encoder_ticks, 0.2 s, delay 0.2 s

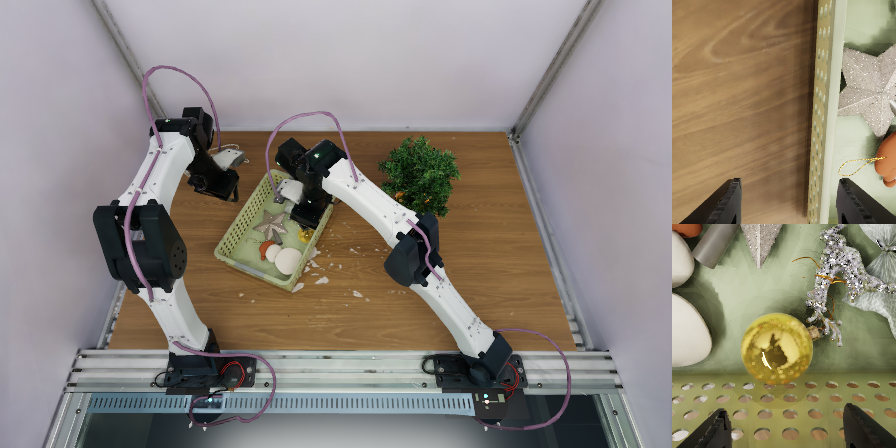R joints 48 148 156 -88 -4 -19, 342 88 102, 5 17 -98, 92 -40 -2, 46. L joints 1 110 100 -73 7 23, 392 293 134, 11 -13 -99, -37 -93 8, 39. Camera -112 19 849, 51 0 -86, 0 -100 0
2589,3734,3820,1045,2000,1835,46,2064,3305,3190,1214,2131,2305,39

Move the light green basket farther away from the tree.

2589,3734,3821,1045,2000,1835,47,2055,3297,3164,1200,2148,2313,39
